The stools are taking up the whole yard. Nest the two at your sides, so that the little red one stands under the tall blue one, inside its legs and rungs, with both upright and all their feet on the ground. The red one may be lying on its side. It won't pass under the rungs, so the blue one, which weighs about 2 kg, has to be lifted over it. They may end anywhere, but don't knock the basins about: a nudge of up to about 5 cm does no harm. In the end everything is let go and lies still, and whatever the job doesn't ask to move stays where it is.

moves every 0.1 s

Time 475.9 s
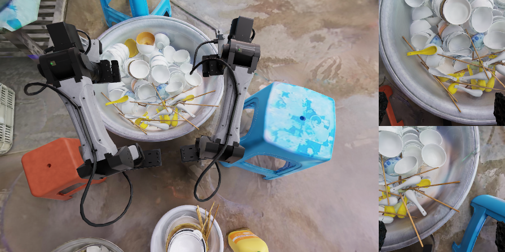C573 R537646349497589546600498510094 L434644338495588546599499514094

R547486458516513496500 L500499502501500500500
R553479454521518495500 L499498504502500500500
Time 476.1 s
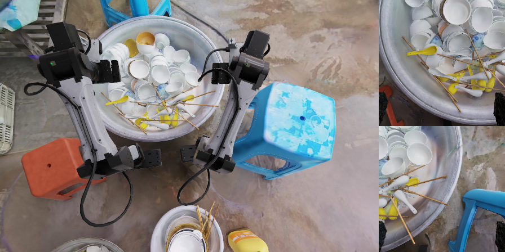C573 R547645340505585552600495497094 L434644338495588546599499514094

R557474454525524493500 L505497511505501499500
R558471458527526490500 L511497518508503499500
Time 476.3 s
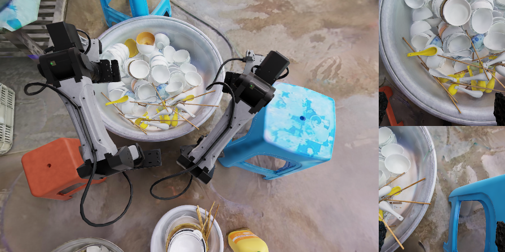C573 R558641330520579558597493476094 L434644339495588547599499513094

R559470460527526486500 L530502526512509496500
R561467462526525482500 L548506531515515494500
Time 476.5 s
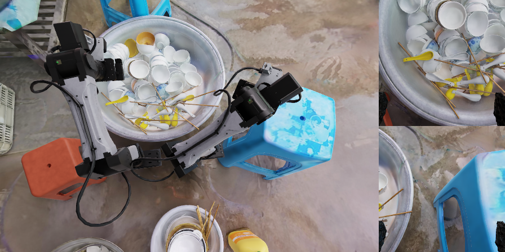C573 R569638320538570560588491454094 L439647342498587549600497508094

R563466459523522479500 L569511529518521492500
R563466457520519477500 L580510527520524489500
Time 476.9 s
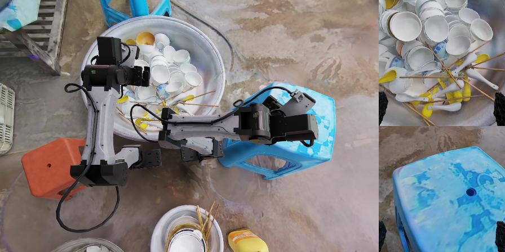C573 R590632300569551551565487425094 L463658347519581555598490481094

R556481445508508476500 L586514525523526485500
R555488440505506478500 L587512526524527484500
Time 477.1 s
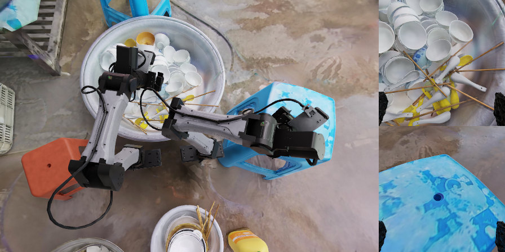C573 R599631289578543545556485418094 L476665349531577556593486466094

R550499437503503480500 L588507526526527483500
R546504435501501480500 L589504526527527482500
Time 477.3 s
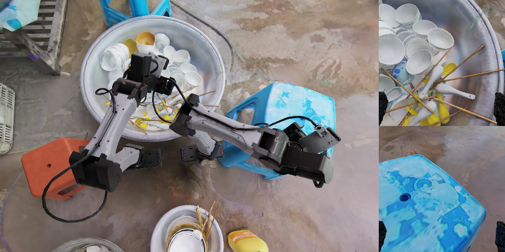C573 R608635276583538541549486414094 L489671351544570556586484452094

R539515435500499481500 L591504524527527482500
R534519437498497481500 L591505522527527482500
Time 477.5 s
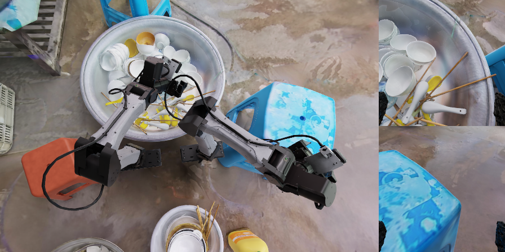C573 R614640264586533538545485412094 L502676353556563555578483440094

R529531443497495482500 L592503516528527481500
R526541446496493484500 L592499512530527480500
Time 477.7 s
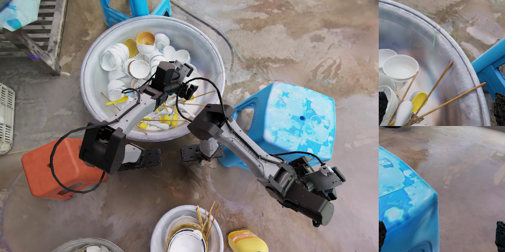C573 R619648253588529537543484411094 L515683354566555551569483429094

R521553457497492486500 L591499504531527479500
R518559464497491486500 L590499498532527479500
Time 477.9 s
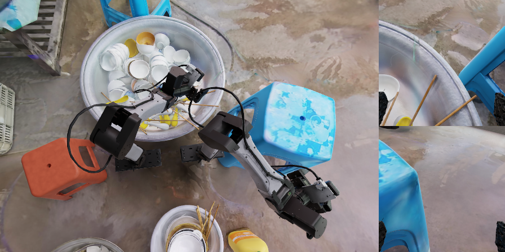C573 R622659245588527538543484411094 L529689355576546546558485420094

R513566480497490487500 L586503491532525480500
R511570489497489488500 L584506486531524480500
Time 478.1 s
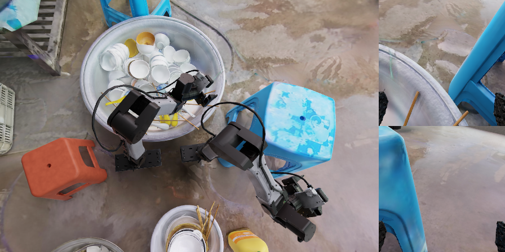C573 R625673241588525541545486412094 L542697352584538540547490412094

R509572505499488490500 L580515482527521482500
R508573515500488492500 L579519482524519483500
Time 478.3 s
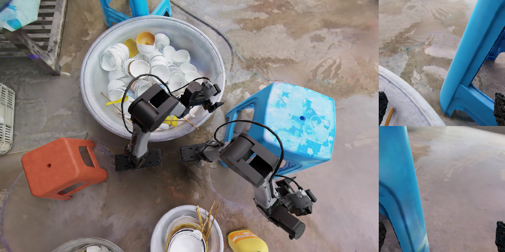C573 R626688240587523544548487413094 L554706349589532533537494407094

R506565529502488495500 L573514486521516484500
R506556538503488497500 L567511490517513486500
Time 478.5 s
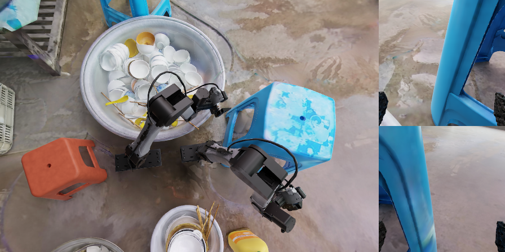C573 R627701244584524548552489415094 L565713346593526528529498404094

R506533536503490497500 L551496496514509488500
R505518529503492497500 L538487500511506490500
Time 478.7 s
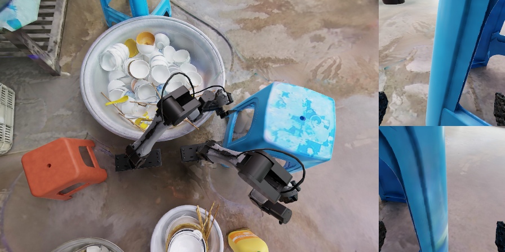C573 R628707250582523553556491417094 L573715345595521525525502403094

R503504516502495497500 L521484500509504492500
R501499509502496498500 L512487501507502494500
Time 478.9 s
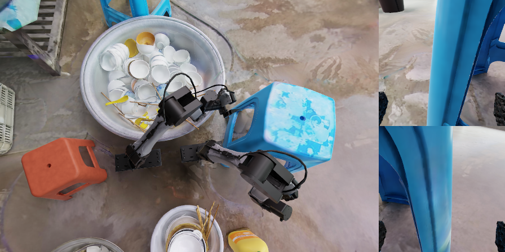C573 R629708252582522554557489418094 L576713346595517524524504403094

R498500506502497499500 L506493498505502496500
R497502506503497500500 L506495498504502497500
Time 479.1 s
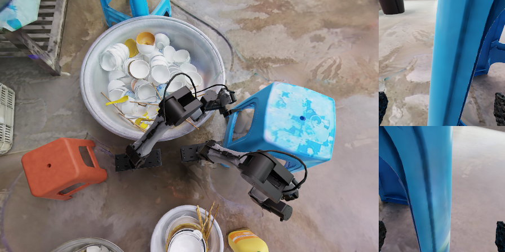C573 R629707252582522554557488418094 L576713346596517524524504403094

R497502507503497500500 L505495498504502497500
R497501506503497500500 L505495498504502497500
R497502507503497500500 L505495498504502497500
R497502507503497500500 L505495498504502497500
R497502507503497500500 L505495498504502497500
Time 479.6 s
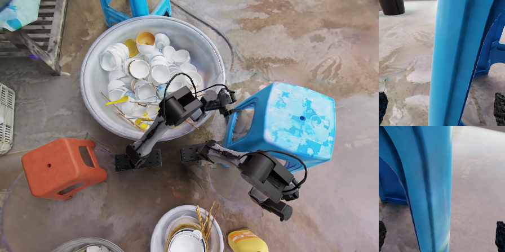C573 R629707252582522553557488418094 L576713346596516524524505403094

R497502507503497500500 L505496497504502498500
R497502507503497500500 L504496497503502498500
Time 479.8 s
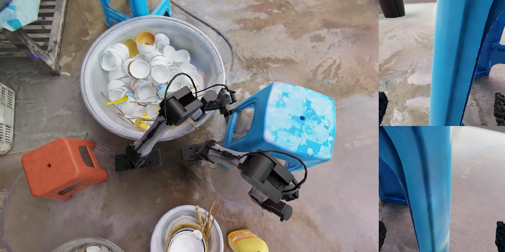C573 R629707252582522553557488418094 L577712346596515524524506403094

R497502507504497501500 L503497497
R497502507504497501500 L502498498
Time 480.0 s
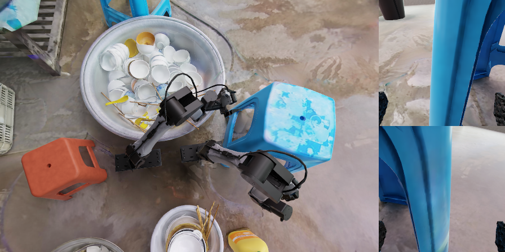C573 R629707252582522553557488418094 L577712346596514524523507403094

R497503507504497501500 L502499498
R497503507504497501500 L502499498
R497503507504497501500 L501500498
R497503507504497501500 L501500498
R497503507504497501500 L501500498
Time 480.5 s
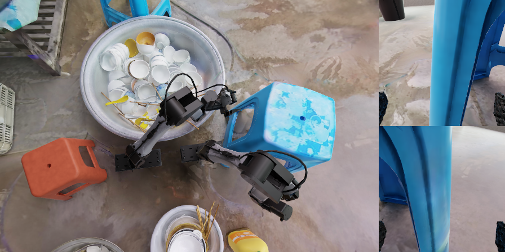C573 R629707252582522554557488418094 L577712346596513524523507403094

R497502507503497500500 L501500498
R497501506503498500500
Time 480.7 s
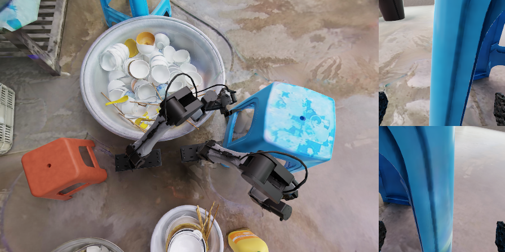C573 R629708252581521555557490419094 L577712346596513524523507403094

R498499504
R498500503
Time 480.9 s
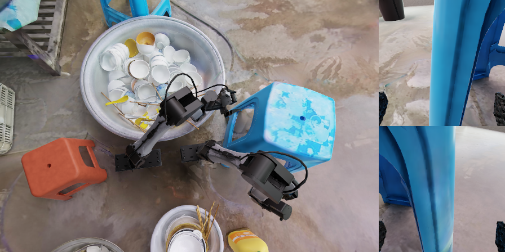C573 R629708252581521555558490419094 L577712346596513524523507403094

R498500503
R498500503
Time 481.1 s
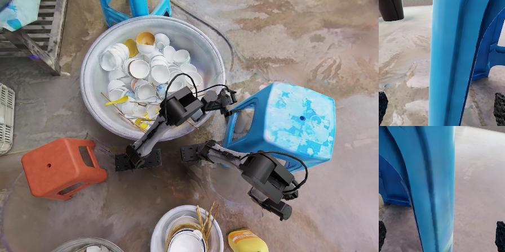C573 R629707252581521555558490419094 L577712346596513523523507403094

R498501503
R498501503
R498501503
R499500505501497499500 L503502501499499501500
R500500506502495498500 L505505501
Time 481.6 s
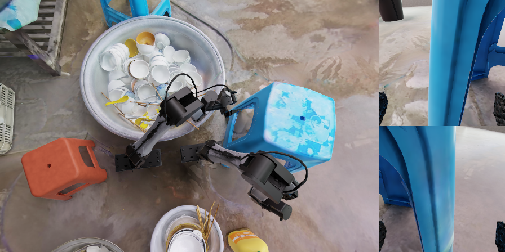C573 R629708253581520556558491419094 L578711346596513523522507403094

R506501507503493496500 L513508500498499502500
R512502506503492495500 L519511500497499504500
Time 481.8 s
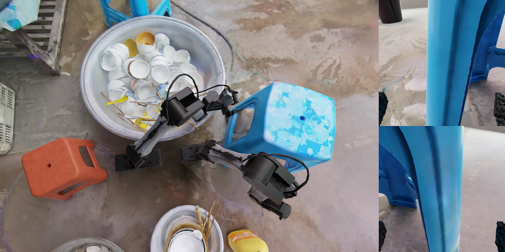C573 R629710255579519559561493421094 L580711345597512522521508403094

R523503507502491494500 L528512502497499504500
R531503508502491493500 L532515504496499505500
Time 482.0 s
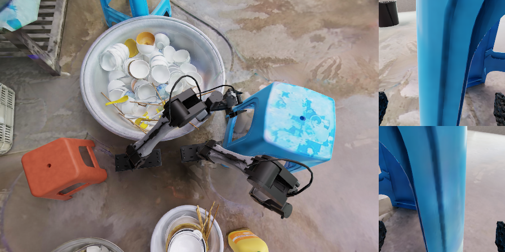C573 R632712256576516563564494424094 L586710344598510519518509402094

R524499505501494494500 L521517506496497506500
R521499509501496495500 L516520507495496507500
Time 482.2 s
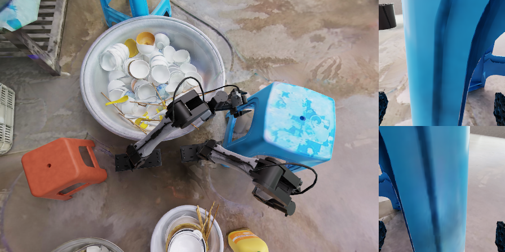C573 R636713258574514566567494426094 L591710344598510518517509402094

R518497510500498496500 L513520509495496506500
R520498511499498496500 L516517511496496505500
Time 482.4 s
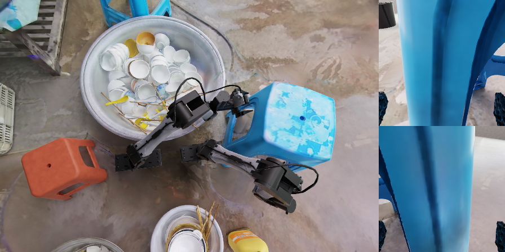C573 R637714261573512568569494428094 L594711345598510518517509402094

R517498507499499497500 L510516508495496505500
R516497503 L508515507495496505500
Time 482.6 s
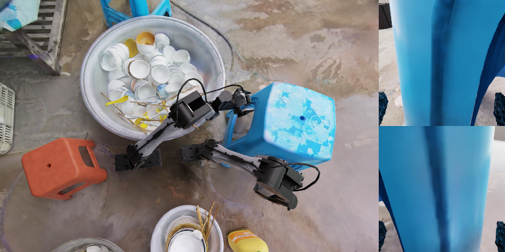C573 R639714264571512570571494429094 L596712345598510518517509402094

R515497500498502498500 L507514507496496505500
R515498500498503498500 L508513508496496505500
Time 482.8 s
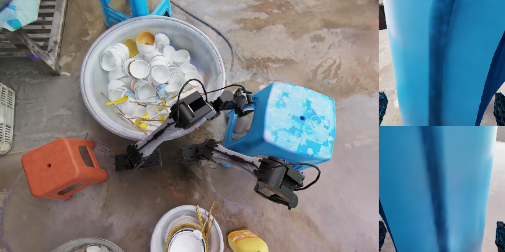C573 R640714265570511570571494430094 L598712345598510518517509402094

R515499501498503499500 L506513508496496505500
R514500500498503499500 L506513507496496505500
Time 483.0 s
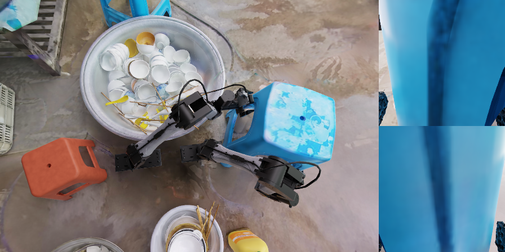C573 R641714266570511571572495430094 L599711346598509517517510402094

R513499497498503499500 L503514507496496505500
R513499497497503498500 L503514507496496504500
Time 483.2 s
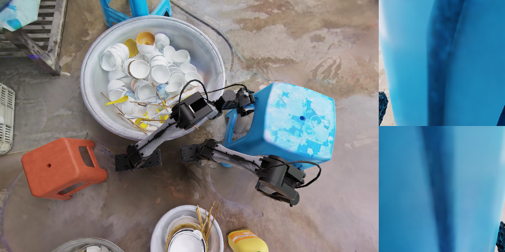C573 R641714267569511571572495431094 L600711346598509517517510402094

R513499498497503498500 L504514507496496504500
R513500498498503498500 L503513507496496504500
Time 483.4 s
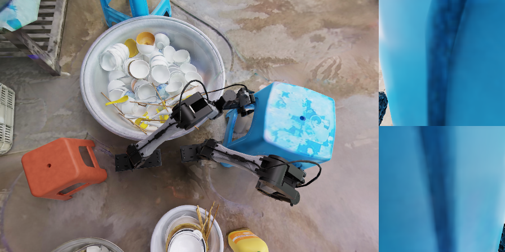C573 R642715268569511572572495431094 L601712346598509517517510402094

R512500496498504498495 L501512506496496504495
R510499494498504498495 L499511505496496505495
